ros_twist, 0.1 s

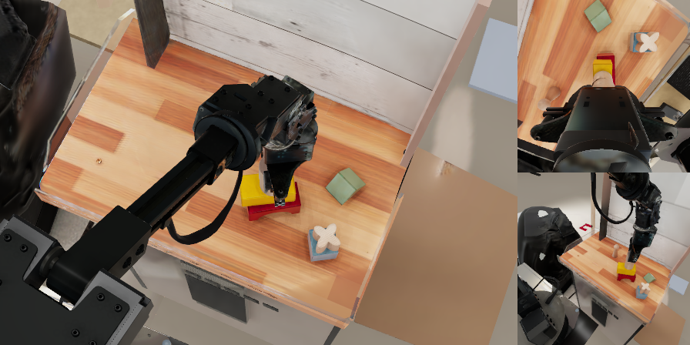R 273 -57 113, 0 0 -100, -87 -49 0, 28. Camera 9 -152 867, 32 13 -94, 39 -92 0

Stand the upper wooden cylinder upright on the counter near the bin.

twist: {linear: {x: -0.032, y: 0.094, z: 0.021}, angular: {x: -0.01, y: -0.09, z: -0.07}}
gripper: {position: 0.018}
